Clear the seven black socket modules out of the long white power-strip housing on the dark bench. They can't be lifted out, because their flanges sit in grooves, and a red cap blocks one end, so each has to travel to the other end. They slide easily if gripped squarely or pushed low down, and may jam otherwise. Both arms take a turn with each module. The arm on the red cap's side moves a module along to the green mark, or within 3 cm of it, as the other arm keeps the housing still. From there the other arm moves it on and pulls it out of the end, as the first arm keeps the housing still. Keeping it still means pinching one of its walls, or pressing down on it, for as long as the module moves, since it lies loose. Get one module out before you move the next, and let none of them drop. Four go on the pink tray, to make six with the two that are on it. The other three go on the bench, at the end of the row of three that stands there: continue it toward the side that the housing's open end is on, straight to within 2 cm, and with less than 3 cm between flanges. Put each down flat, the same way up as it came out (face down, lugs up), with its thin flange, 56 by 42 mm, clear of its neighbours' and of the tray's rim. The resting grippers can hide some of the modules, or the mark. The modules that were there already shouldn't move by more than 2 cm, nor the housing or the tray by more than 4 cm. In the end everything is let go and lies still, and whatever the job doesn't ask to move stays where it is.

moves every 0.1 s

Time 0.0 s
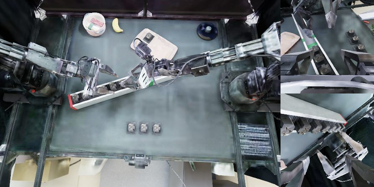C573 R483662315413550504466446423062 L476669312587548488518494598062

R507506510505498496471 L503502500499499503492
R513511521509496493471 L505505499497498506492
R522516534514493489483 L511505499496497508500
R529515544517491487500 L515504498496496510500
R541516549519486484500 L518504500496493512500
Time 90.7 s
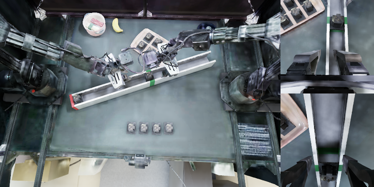C573 R520686333472596490533500405052 L486685328555582519466501594029

R465500487 L476523492501503501500
R480499494 L486520493501503502500
R491499498 L491514494501504503500
R497499499 L493511495501503504500
R499498499 L493511495501502503500
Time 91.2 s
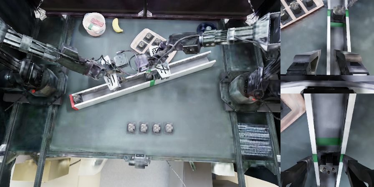C573 R513686331473596490533500406052 L483688328556581518467502594029

R498498500 L493511495501501503500
R499498499 L493510495501502503500
R499498499 L495507496500502503500
R499498500 L497505499
L498503499
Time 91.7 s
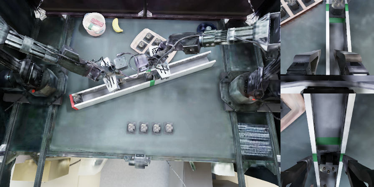C573 R513686330473596491533500406052 L482690327554582518468500595029

hold
hold
hold
R497499499500500500493 L500500500500500500471
R493498498500500501493 L500500500500500500471
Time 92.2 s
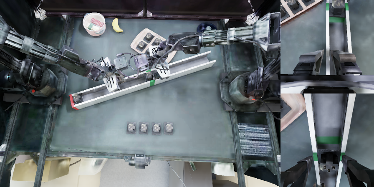C573 R512685330472596491533500406048 L482690327554582518468500595011

R495500497500500500474 L500500500500500500485
R497502498500500499477 L500500500500499500493
R499504499500500499487 L499500500500499500493
R500503501500500499493 L500500501500500500493
R500503501500500500493
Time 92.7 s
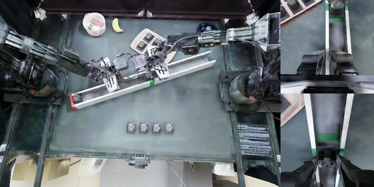C573 R511685330472595491533501406031 L482690327554582518468500595008

R501503501500500500493
R510504504
R519503506
R538502513
R554503520
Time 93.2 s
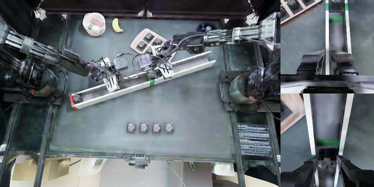C573 R518685331471595491535501406032 L482690327554582518468500595008

R565502523
R568503524
R570502524
R569502523
R569502522
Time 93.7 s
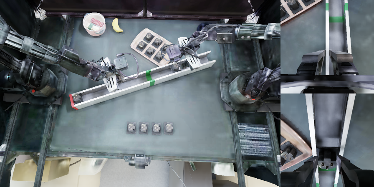C573 R546685342471595491535502406031 L482690327554582518468500595008

R570503521
R570503521498502499490
R570504520498502498490
R569504519498503499490
R568503518498503499490
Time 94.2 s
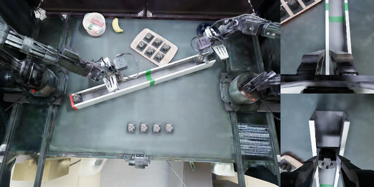C573 R576685352472596492535502406031 L482690327554582518468500595008

R566503517497503499490
R563504515497502499490
R549504510497502499490
R536504506497502500490
R519504500497500500490
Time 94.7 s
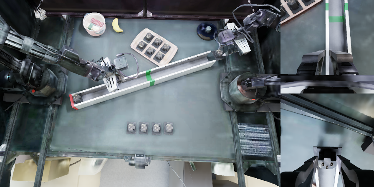C573 R597685358472596492533502406031 L482690327554582518469500595008

R508503498
R506495488
R507487480
R503482467497502500490 L500500500500500500527
R497481456496504500490 L500500500500500500527
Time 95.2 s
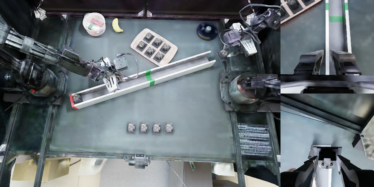C573 R599678353472596493531502405031 L481690327554582518469500595022

R474490449496505500490 L500499500500500500519
R454499447496505500490
R441505445497503500490 L501491500500500499522
R438506444498504500490 L502484498500500499522
R442508441498503500490 L503480492500500499512
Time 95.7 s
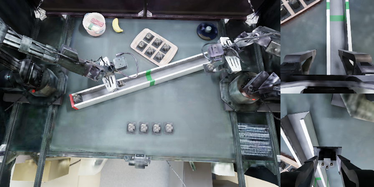C573 R577676332470595496518501402031 L480689327552583518468499595054

R447509438499503499490 L506478485
R456510435500504499490 L501484477
R460510431501504499490 L495489475
R468511428501504500490 L479493477
R474512426502504500490 L464497480
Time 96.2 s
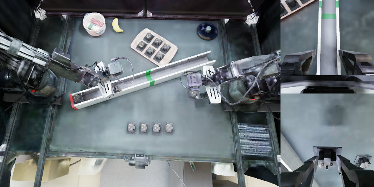C573 R558679302470595497506499400031 L475685318553583518467500595054

R476512425502504500490 L454498481
R477512424502504500490 L450499481
R479515432502503500490 L448499481
R482519439502502501490 L447500481
R488530462 L446501482
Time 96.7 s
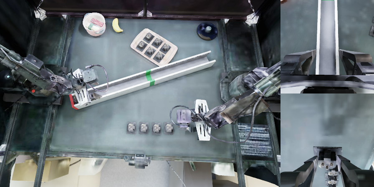C573 R549686272470595501497500400031 L453684310554582518468501595054

R492538479 L446502481
R496534493 L449502483
R499527499 L452502484
R503517504 L463502489
R504510504 L472502493
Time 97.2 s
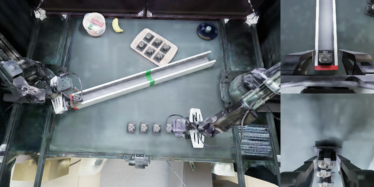C573 R546696267468595500498500400031 L432684303555582516469502595054

R504506505 L485502499
R504506505 L493502501
R504506505 L499501502
R504506505 L500501503
R503504503 L500501502
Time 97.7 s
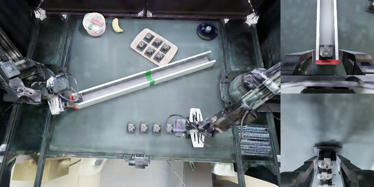C573 R547697268469595501498501400031 L430685302554582517469501595054

R502503502 L500501502
L500501502
hold
hold
hold
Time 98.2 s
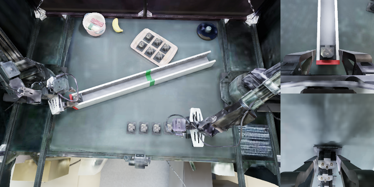C573 R547697268469595502498501400031 L430685303554582518468500595054

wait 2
R501501500
R502503501
R502503501500500500518
R501502500500500500518
R501501500500500500513
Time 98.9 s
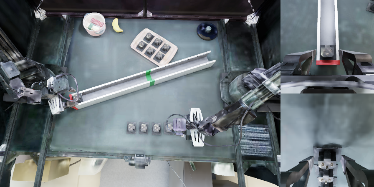C573 R548698269469595502498501400047 L430685303554582518469500595054

hold
hold
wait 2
R500490499
R500479499
R499464504500498500500
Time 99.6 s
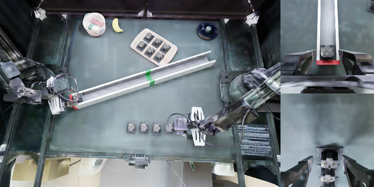C573 R549695270471596503499503400048 L430685303554582518469500595054

R496454508499496501500
R494463528498495501486
R492476549497495501486
R493487568498494501491
R495492575498493501500
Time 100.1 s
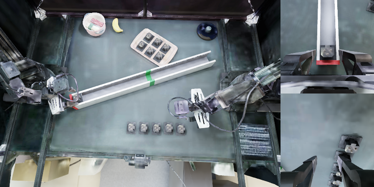C573 R548684287471596498513502401034 L430685303554582518469500595054

R496493576498493501500
R497494576498493501500
R497494576498494501500
R497494576498494500500
R497494568498495500500
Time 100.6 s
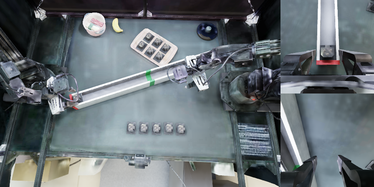C573 R549683321473596494529502404034 L430685303554582518469500595054

R494494560498495501500
R493504539498497502500
R494514523
R494518509
R496521504
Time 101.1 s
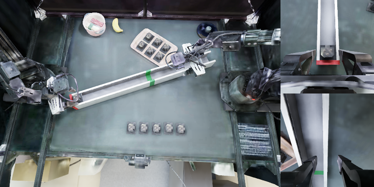C573 R548687334473596491534501406034 L430685303554582518469500595054

R499514502
R499506502
R500501502
hold
hold
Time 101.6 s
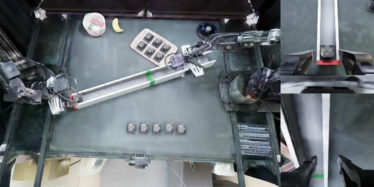C573 R548690334472596491534501406034 L430685303554582518469500595054

hold
hold
hold
R500501500499500500466 L500500500500500500468
R500500500500499500466 L500500499500500500468
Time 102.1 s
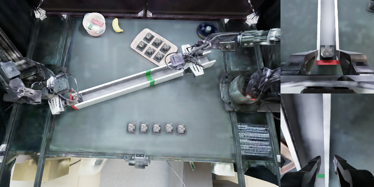C573 R548690335472595491533500406014 L430685303554582518469500595037

R500500500500500500479 L500500499500500500481
R500500500500500500493 L500500499500500500492
R500500500500500500493 L499501500500500500492
R500500500500500500493 L500500500500500500492
L506500502
L513499504
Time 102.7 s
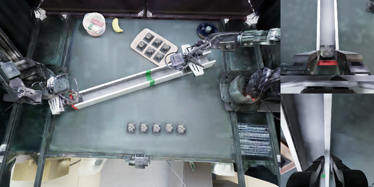C573 R548690335472595490533500406008 L431685303555582518469500595032

L527498510
L537498514
L546497517
L551497518
L553497519
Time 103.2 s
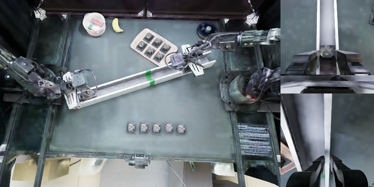C573 R548690335472595491533500406008 L447685309553583518470499595032

L554497519
L555496518
L555496519
L555496519
L555495519498498498490
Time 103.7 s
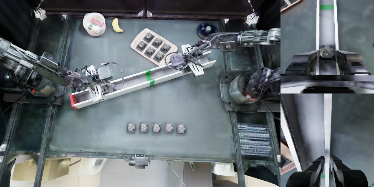C573 R548690335472595491533500406008 L468686315553583518470498595032

L555495520498498498490
L555494521498498498490
L555494521499498497490
L555493521499498497490
L556493521498498497490
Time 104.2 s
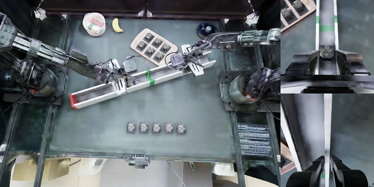C573 R548690335472595490533500406008 L491686323553583519470497595032

L556492521498498497490
L500500500500500500490
L500500500500500500490
L492499497
hold
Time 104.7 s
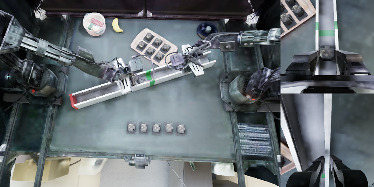C573 R548690335472595490533500406008 L495687324552583519471496596031

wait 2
L500498501
hold
L500498501
hold
L500498501
L500498501
L500498501
L500497501
L505496503
L511494506499499499490
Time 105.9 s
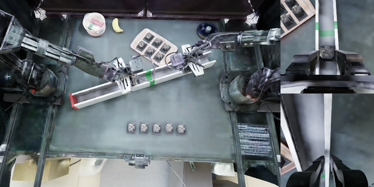C573 R548690335472595490533500406008 L496687324552583519471496596031

L524493511
L536489515498498497490
L542488518497497496490
L545488519497497495490
L537488517497497495490
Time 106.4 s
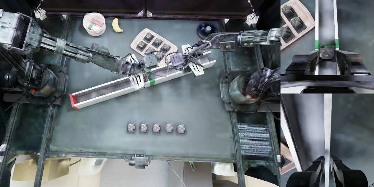C573 R548690335472595490533500406008 L510687329551584518471497596032

L529487513498497495490
L518487510499498496490
L510487507499498496490
R499499501500500500518 L507488505499499496519
R500499500500500500518 L506487505499499496519
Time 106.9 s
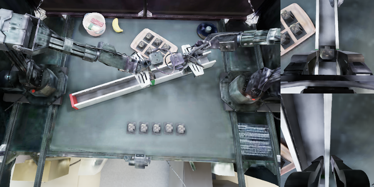C573 R548691335472596490533500406017 L514687330552584518469499595041

R499499500500500501514 L505487505499499496513
R499498501 L504488506500498497500
R499498501 L504488506500498497500
L504488504
L504489500
